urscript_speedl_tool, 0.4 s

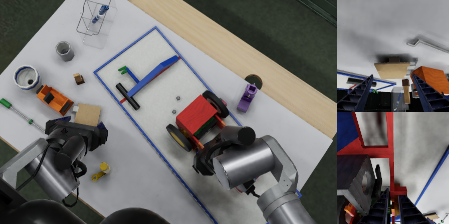R 85 1157 192, -18 96 19, -73 0 -69, 21. L -210 1167 264, 8 87 49, -99 0 17, 79. Camera 1197, 0 97 24, 100 0 0

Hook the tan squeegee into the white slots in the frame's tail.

speedl(in_tool([0.000, 0.000, 0.000, 0.00, 0.00, 0.00]), a=5) # right
rq_move(202) # right
speedl(in_tool([-0.001, -0.001, 0.025, 0.00, 0.00, 0.00]), a=5) # left
rq_move(58) # left
